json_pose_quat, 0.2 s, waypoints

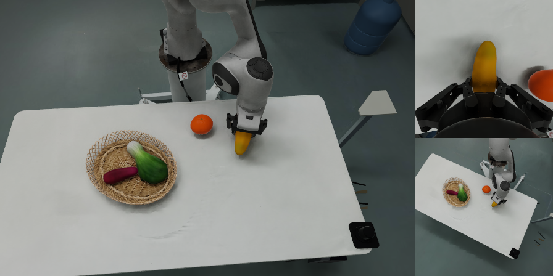R 478 98 29, 1 -1 -100, -44 -90 0, 55. Camera 905 -168 887, -45 14 -88, 28 96 1
{"arm": {"position": [0.478, 0.098, 0.029], "rotation": [0.002, 0.974, -0.228, 0.005], "gripper": 0.055}}

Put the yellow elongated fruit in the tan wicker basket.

{"arm": {"position": [0.486, 0.100, 0.022], "rotation": [0.000, 0.974, -0.228, -0.001], "gripper": 0.053}}
